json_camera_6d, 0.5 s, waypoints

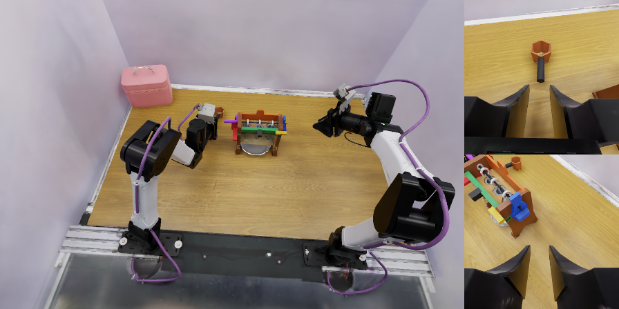R 301 -112 840, -67 -35 66, 70 -59 40, 29. L -84 -130 1011, 25 -70 67, 97 22 -13, 30. Camera 843, 2 -54 -84
{"right": {"position": [0.301, -0.112, 0.840], "rotation": [-0.250, -0.726, -0.641, 0.701, -0.592, 0.397], "gripper": 0.029}, "left": {"position": [-0.084, -0.130, 1.011], "rotation": [0.063, -0.680, -0.730, 0.967, 0.224, -0.125], "gripper": 0.030}}

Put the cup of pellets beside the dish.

{"right": {"position": [0.301, -0.112, 0.839], "rotation": [-0.250, -0.726, -0.641, 0.700, -0.592, 0.398], "gripper": 0.030}, "left": {"position": [-0.074, -0.147, 1.058], "rotation": [0.061, -0.675, -0.736, 0.969, 0.217, -0.119], "gripper": 0.030}}
